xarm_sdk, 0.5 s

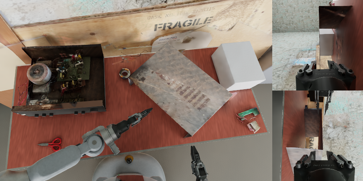R 176 -283 124, 98 17 2, -3 6 100, 32. L 348 -98 130, 51 -86 1, 2 1 -100, 34. Camera 153 3 936, 34 -4 -94, -1 -100 4
right.set_servo_cartesian([176.5, -282.5, 123.8, 88.9, 3.6, 99.9])
right.set_gripper_position(263)
left.set_servo_cartesian([347.8, -98.5, 129.7, -89.6, 1.2, -149.6])
left.set_gripper_position(282)

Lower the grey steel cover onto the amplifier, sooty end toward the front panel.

right.set_servo_cartesian([216.1, -260.4, 132.8, 89.3, 1.3, 98.9])
right.set_gripper_position(269)
left.set_servo_cartesian([378.7, -80.1, 135.2, -89.7, 0.4, -144.5])
left.set_gripper_position(290)
